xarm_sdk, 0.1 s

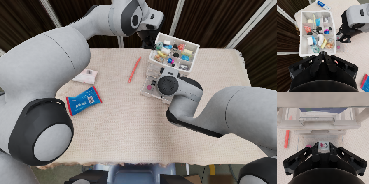R 557 -138 77, 37 -12 -92, -31 -95 0, 37. L 696 -58 245, -2 -40 -92, -92 37 -14, 1. Camera 228 3 842, 36 0 -93, 5 -100 2
right.set_servo_cartesian([557.0, -137.7, 77.0, -179.9, -23.2, -18.3])
right.set_gripper_position(370)
left.set_servo_cartesian([696.2, -57.9, 244.9, -171.2, -21.7, -115.0])
left.set_gripper_position(14)

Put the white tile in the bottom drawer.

right.set_servo_cartesian([559.8, -135.3, 64.9, -180.0, -23.8, -18.2])
right.set_gripper_position(4)
left.set_servo_cartesian([694.4, -57.0, 237.0, -171.7, -21.6, -115.0])
left.set_gripper_position(0)
